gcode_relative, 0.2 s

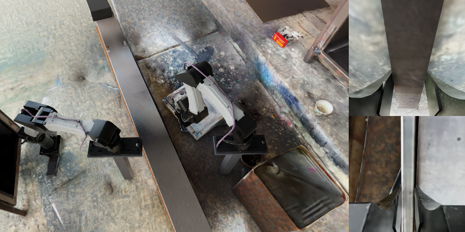R 263 -52 103, 46 27 -85, 59 -81 6, 17. L 124 656 16, 12 1 -99, 6 -100 0, 45. Camera -387 54 1296, 50 -4 -86, -3 -100 3

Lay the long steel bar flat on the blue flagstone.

T1 G91 G1 X-1.6 Y-1.5 Z19.5 A3.5 B3.2 C0.2 S0.0
T2 G91 G1 X0.0 Y0.1 Z9.3 A0.0 B0.0 C0.0 S0.0
